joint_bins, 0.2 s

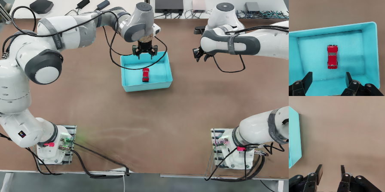R joints 15 -10 10 -139 1 130 18, 423 -330 227, 0 0 -100, 12 -99 0, 38. L joints -41 30 -9 -88 2 118 -51, 450 -3 203, 0 0 -100, 0 -100 0, 68. Camera -201 -28 1073, 42 3 -91, 2 -100 -2

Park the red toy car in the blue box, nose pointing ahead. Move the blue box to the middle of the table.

128 127 128 128 128 128 128 115 128 128 128 128 128 128 128 203
